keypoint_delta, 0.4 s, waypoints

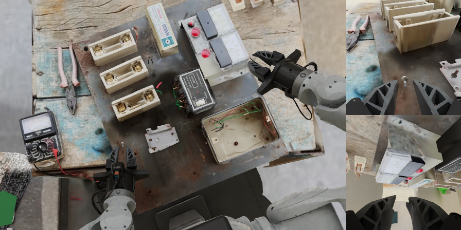R 212 1029 341, -60 57 57, -71 -4 -71, 20. L -144 1173 112, -4 57 82, 100 0 5, 20. Camera 1218, 0 98 18, 100 0 0

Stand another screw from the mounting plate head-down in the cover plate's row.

R500500500497500497503500503 L502514505491499500500499499
